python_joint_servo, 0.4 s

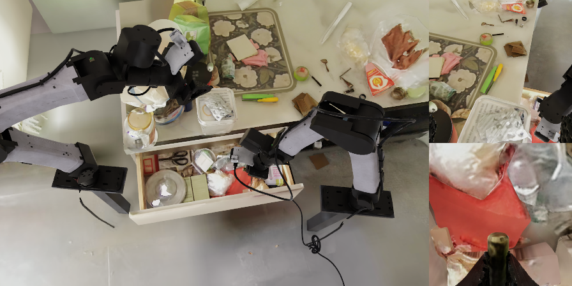R joints 68 118 43 0 -6 -16, 109 -91 327, 2 27 -96, 100 -8 -1, 13. L joints -56 67 64 -26 5 3, 198 81 722, 42 -77 -49, -88 -47 -1, 89. Camera -261 19 1340, 41 2 -91, 9 -100 2
right.servo_j([1.192, 2.063, 0.750, 0.008, -0.096, -0.287])
right.gripper.move(0.013)
left.servo_j([-0.981, 1.163, 1.114, -0.458, 0.079, 0.048])
left.gripper.move(0.089)

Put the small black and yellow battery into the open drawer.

right.servo_j([1.206, 2.163, 0.790, 0.064, -0.084, -0.267])
right.gripper.move(0.007)
left.gripper.move(0.090)
